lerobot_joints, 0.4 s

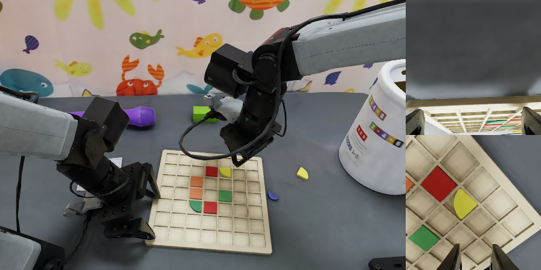R joints 51 110 79 -54 1 14, 237 -20 65, 8 6 -100, 60 -80 0, 24. L joints -22 73 23 -29 31 -108, 145 159 21, -3 -53 -85, 99 -12 4, 80. Camera -151 123 521, 70 -11 -70, -9 -99 6
{"right_j1.pos": 51.0, "right_j2.pos": 110.0, "right_j3.pos": 79.2, "right_j4.pos": -53.8, "right_j5.pos": 1.0, "right_j6.pos": 13.9, "right_grip.pos": 25, "left_j1.pos": -22.1, "left_j2.pos": 73.0, "left_j3.pos": 23.3, "left_j4.pos": -28.9, "left_j5.pos": 30.6, "left_j6.pos": -107.8, "left_grip.pos": 81}

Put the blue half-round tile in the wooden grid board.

{"right_j1.pos": 49.9, "right_j2.pos": 96.6, "right_j3.pos": 64.2, "right_j4.pos": -51.3, "right_j5.pos": 1.3, "right_j6.pos": 11.8, "right_grip.pos": 20, "left_j1.pos": -22.9, "left_j2.pos": 73.8, "left_j3.pos": 20.9, "left_j4.pos": -29.3, "left_j5.pos": 25.2, "left_j6.pos": -106.4, "left_grip.pos": 82}
